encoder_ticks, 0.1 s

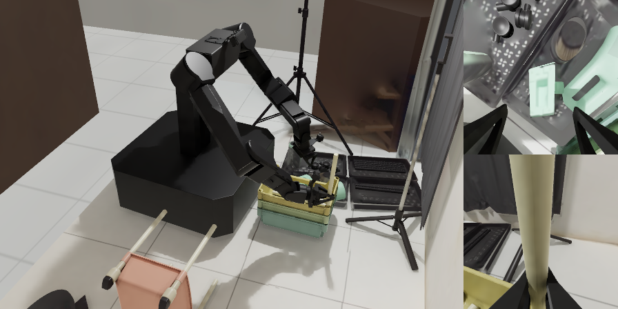R joints -50 20 110 -60 -92 -24 -42, 663 -85 239, 91 38 -15, 39 -92 -1, 13. L joints 23 -28 -50 85 117 81 6, 466 245 152, 16 19 -97, 76 -66 -1, 76. Torso joints 312. Base. Camera 889 -1524 1403, -35 75 -56, 91 42 0
1479,2270,3296,1366,1002,1779,1573,13,2304,1732,1480,3010,3377,2969,2118,76,312,0,0,2048

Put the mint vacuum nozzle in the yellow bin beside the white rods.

1472,2276,3297,1352,1002,1773,1577,0,2303,1739,1484,2990,3377,2962,2118,76,312,0,0,2048
